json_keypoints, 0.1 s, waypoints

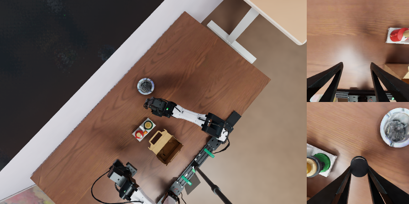R 449 -106 75, 35 14 -93, 38 -92 0, 36. L 328 283 183, 24 0 -97, -1 -100 -1, 60. Camera 358 -5 1345, 10 -9 -99, -75 -66 -1
{"right": {"points": [407.0, -122.5, 185.9, 437.8, -79.6, 74.6, 459.3, -131.5, 74.7]}, "left": {"points": [298.4, 282.3, 299.1, 327.1, 242.8, 182.4, 328.2, 322.7, 183.0]}}

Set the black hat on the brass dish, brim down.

{"right": {"points": [401.3, -100.3, 242.7, 430.2, -51.7, 134.5, 457.0, -87.9, 134.8]}, "left": {"points": [298.5, 282.1, 298.6, 327.2, 242.7, 181.9, 328.2, 322.6, 182.6]}}
